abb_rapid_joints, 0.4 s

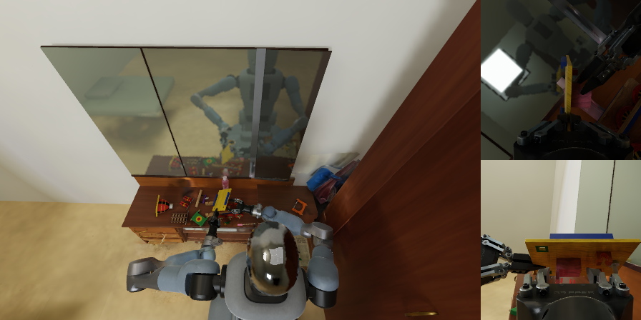R joints -10 68 -57 67 53 30 -24, 501 197 172, 20 98 3, 97 -20 10, 57. L joints 48 -26 42 -110 -8 8 -62, 463 252 166, 100 -7 -1, -6 -62 -78, 6. Camera -124 76 1340, 66 2 -75, 3 -100 0
T_ROB_R: MoveAbsJ [-10.0,67.7,-57.2,67.2,52.7,30.2,-23.8], vmax, fine, tool0;
T_ROB_R: g_MoveTo 56.7;
T_ROB_L: MoveAbsJ [48.0,-26.0,41.7,-109.8,-7.8,8.1,-62.4], vmax, fine, tool0;
T_ROB_L: g_MoveTo 6.0;

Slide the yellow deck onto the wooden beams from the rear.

T_ROB_R: MoveAbsJ [-11.1,70.5,-55.0,65.0,51.4,28.7,-24.2], vmax, fine, tool0;
T_ROB_R: g_MoveTo 53.7;
T_ROB_L: g_MoveTo 0.0;
